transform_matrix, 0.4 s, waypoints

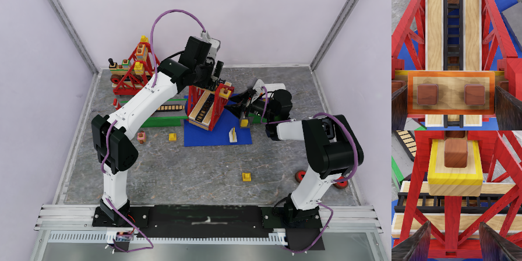R 403 -100 158, 46 89 0, 89 -46 -1, 40. L 446 -10 240, 69 -36 -63, -46 -89 0, 66. Camera -110 4 850, 49 3 -87, 1 -100 -3
right matrix: 0.007 0.889 0.458 0.403 -0.001 -0.458 0.889 -0.100 1.000 -0.007 -0.003 0.158; gripper: 0.040
left matrix: 0.564 -0.460 0.685 0.446 -0.288 -0.888 -0.359 -0.010 0.774 0.005 -0.634 0.240; gripper: 0.066

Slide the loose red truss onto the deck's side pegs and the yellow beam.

left matrix: 0.564 -0.461 0.686 0.440 -0.289 -0.888 -0.359 -0.008 0.774 0.005 -0.633 0.253; gripper: 0.079
